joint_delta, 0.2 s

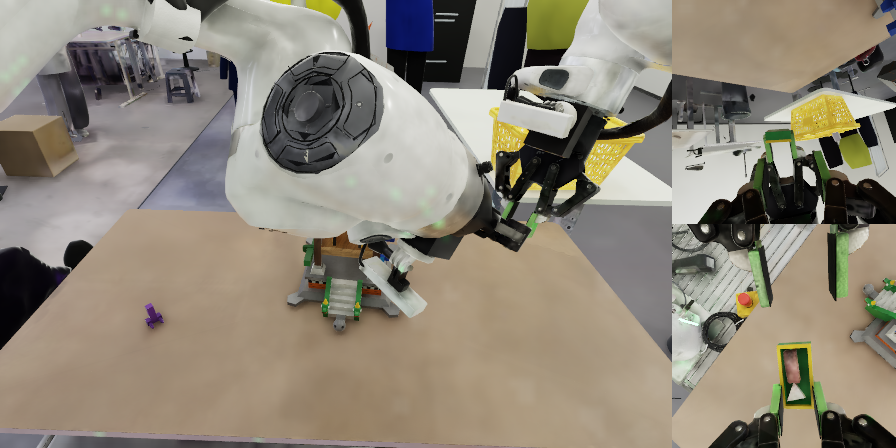R joints 40 -28 -22 -129 11 95 -110, 343 -238 278, -25 28 -93, 75 66 0, 30. L joints -45 -13 -17 -131 53 166 119, 289 -164 314, 57 -57 -59, 73 68 4, 46. Camera -101 18 577, 82 1 -57, 3 -100 2

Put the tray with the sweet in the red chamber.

R501500499500500500500470 L513513488512542505483500
